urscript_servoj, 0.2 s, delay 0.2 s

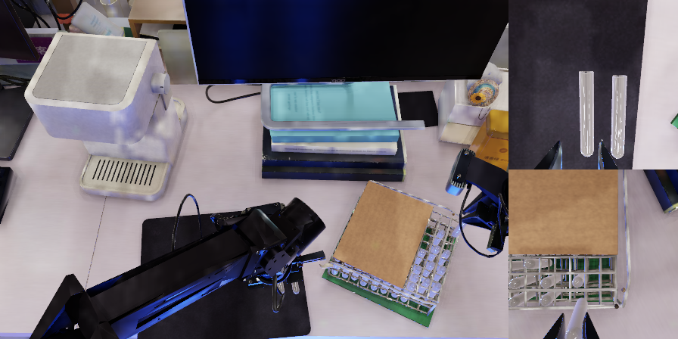R joints -14 105 94 -72 -27 -76, 380 -311 149, 18 41 -90, 91 -42 -1, 10. L joints -47 116 90 -49 -11 -55, 320 0 53, 26 -6 -96, 15 -98 10, 22. Camera 3 -1 866, 54 4 -84, 2 -100 -4
servoj([-0.2396, 1.8358, 1.6473, -1.2516, -0.4692, -1.3320]) # right
rq_move(225) # right
servoj([-0.8139, 2.0220, 1.5656, -0.8471, -0.1853, -0.9532]) # left
rq_move(192) # left

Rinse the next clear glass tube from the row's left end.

servoj([-0.2387, 1.8277, 1.6384, -1.2583, -0.4686, -1.3276]) # right
rq_move(242) # right
servoj([-0.8139, 2.0220, 1.5641, -0.8412, -0.1810, -0.9514]) # left
rq_move(193) # left
